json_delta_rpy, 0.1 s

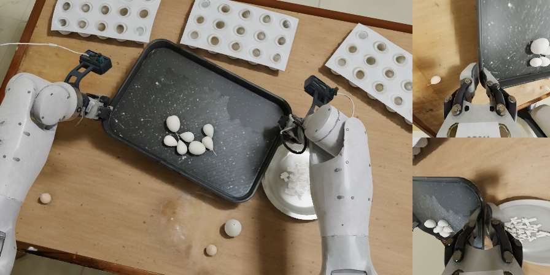R 569 -114 68, 34 31 -89, -22 -89 -39, 7. L 509 311 98, 36 -30 -88, -26 -94 22, 8. Camera 140 -14 1111, 33 7 -94, 22 -97 0

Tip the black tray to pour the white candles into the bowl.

{"right": {"position": {"x": 4.8, "y": -9.0, "z": 0.6}, "rotation": {"roll": 0.4, "pitch": -0.2, "yaw": -0.8}, "grip": 0.00}, "left": {"position": {"x": 10.2, "y": -8.0, "z": 3.1}, "rotation": {"roll": 0.4, "pitch": -0.1, "yaw": -0.7}, "grip": 0.00}}
